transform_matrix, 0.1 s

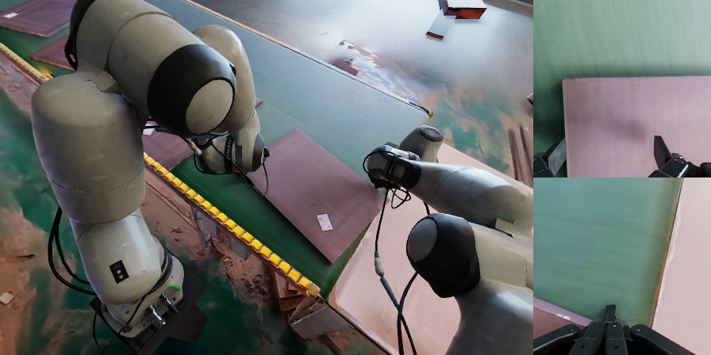R 755 -99 15, 16 3 -99, 17 -98 0, 1. L 485 327 21, 24 0 -97, 95 -21 23, 89. Camera -3 1 788, 52 28 -81, 59 -80 10
right matrix: 0.972 0.174 0.159 0.755 0.171 -0.985 0.030 -0.099 0.162 -0.002 -0.987 0.015; gripper: 0.001
left matrix: 0.200 0.950 0.240 0.485 0.978 -0.207 0.004 0.327 0.053 0.234 -0.971 0.021; gripper: 0.089

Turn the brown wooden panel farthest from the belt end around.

right matrix: 0.993 0.088 0.072 0.708 0.087 -0.996 0.014 -0.121 0.073 -0.008 -0.997 0.022; gripper: 0.000
left matrix: 0.350 0.907 0.235 0.526 0.935 -0.354 -0.025 0.338 0.061 0.229 -0.972 0.012
